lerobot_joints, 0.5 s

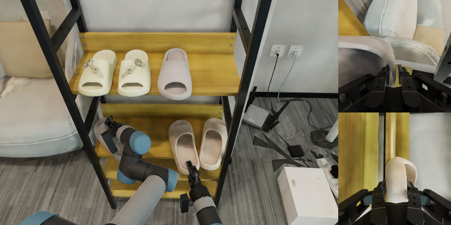R joints -182 -45 111 -242 -71 -91, 706 -61 493, 95 29 -8, 8 1 100, 34. L joints -199 -45 74 -163 -37 -132, 881 295 545, 66 62 -44, 29 33 90, 16. Camera 151 -9 1401, 69 3 -72, 4 -100 -1
{"right_j1.pos": -181.9, "right_j2.pos": -44.6, "right_j3.pos": 111.3, "right_j4.pos": -242.0, "right_j5.pos": -71.5, "right_j6.pos": -90.9, "right_grip.pos": 40, "left_j1.pos": -199.0, "left_j2.pos": -45.2, "left_j3.pos": 74.2, "left_j4.pos": -163.1, "left_j5.pos": -37.0, "left_j6.pos": -132.1, "left_grip.pos": 19}

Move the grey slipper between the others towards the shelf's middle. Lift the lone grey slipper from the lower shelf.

{"right_j1.pos": -181.6, "right_j2.pos": -45.1, "right_j3.pos": 110.9, "right_j4.pos": -241.4, "right_j5.pos": -71.7, "right_j6.pos": -91.1, "right_grip.pos": 0, "left_j1.pos": -199.1, "left_j2.pos": -45.7, "left_j3.pos": 74.4, "left_j4.pos": -162.6, "left_j5.pos": -36.9, "left_j6.pos": -132.3, "left_grip.pos": 0}
